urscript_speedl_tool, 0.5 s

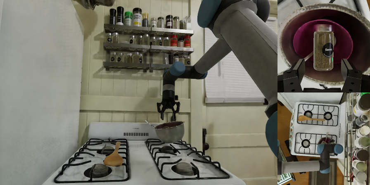R 169 71 826, -8 95 -30, 91 -5 -41, 53. Camera 229, 0 -8 100, 100 -2 0

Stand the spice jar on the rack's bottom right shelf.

speedl(in_tool([0.005, -0.002, 0.001, -0.04, -0.11, 0.01]), a=5)
rq_move(96)
